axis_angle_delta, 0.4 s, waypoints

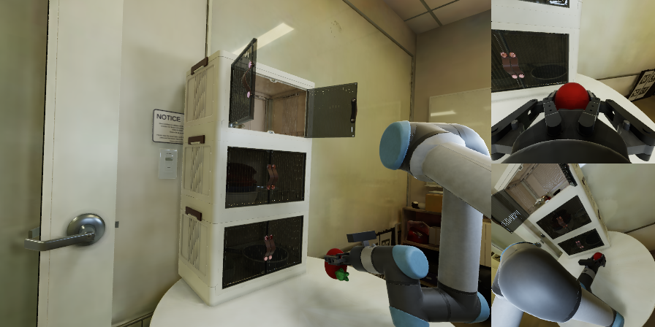R 662 -170 141, 91 -23 -34, -23 -97 4, 59. Camera 148 578 471, 83 -56 -1, -56 -83 4

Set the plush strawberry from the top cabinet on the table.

position: -3.7 0.7 -6.4; rotation: 0.66 0.71 0.26 4.0; gripper: 1.9
